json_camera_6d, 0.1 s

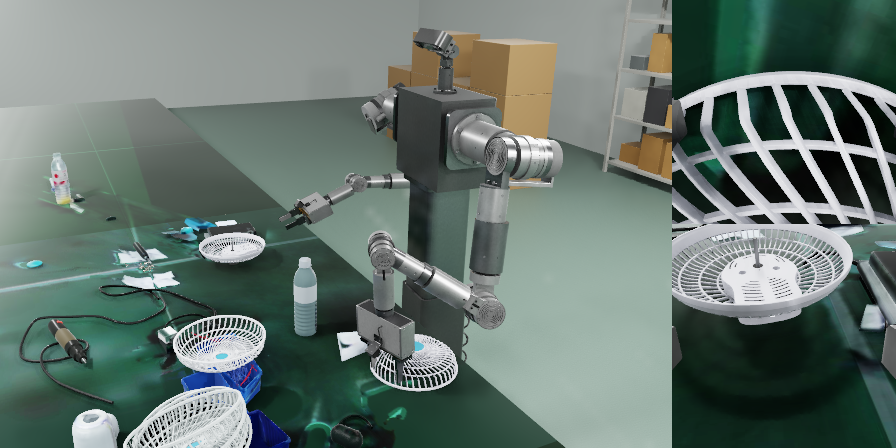R -177 -6 2305, -87 46 -16, -33 -32 89, 80. L 121 351 1573, 5 92 38, -64 -26 72, 80. Camera 901, 0 -94 -34
{"right": {"position": [-0.177, -0.006, 2.305], "rotation": [-0.356, -0.832, -0.426, -0.330, -0.315, 0.890], "gripper": 0.080}, "left": {"position": [0.121, 0.351, 1.573], "rotation": [-0.763, 0.283, -0.582, -0.645, -0.259, 0.719], "gripper": 0.080}}

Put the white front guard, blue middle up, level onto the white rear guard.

{"right": {"position": [-0.177, -0.006, 2.305], "rotation": [-0.356, -0.832, -0.426, -0.331, -0.314, 0.890], "gripper": 0.080}, "left": {"position": [0.126, 0.346, 1.575], "rotation": [-0.763, 0.293, -0.576, -0.643, -0.258, 0.721], "gripper": 0.080}}
